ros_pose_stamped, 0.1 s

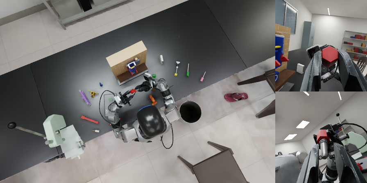R 232 -18 208, -5 83 55, 74 40 -53, 20. L 226 14 233, 22 -88 43, -97 -17 15, 21. Camera 17 69 1189, 20 -8 -98, -41 -91 -1
right_pose: {position: {x: 0.2319, y: -0.0177, z: 0.2085}, orientation: {x: -0.421, y: -0.215, z: -0.347, w: 0.810}}
right_gripper: {position: 0.0202}
left_pose: {position: {x: 0.2256, y: 0.0145, z: 0.2325}, orientation: {x: 0.447, y: -0.291, z: 0.620, w: 0.575}}
left_gripper: {position: 0.0207}

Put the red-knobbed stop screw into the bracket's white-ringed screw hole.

right_pose: {position: {x: 0.2309, y: -0.0183, z: 0.2099}, orientation: {x: -0.417, y: -0.216, z: -0.348, w: 0.811}}
right_gripper: {position: 0.0203}
left_pose: {position: {x: 0.2273, y: 0.0153, z: 0.2316}, orientation: {x: 0.450, y: -0.288, z: 0.621, w: 0.573}}
left_gripper: {position: 0.0089}
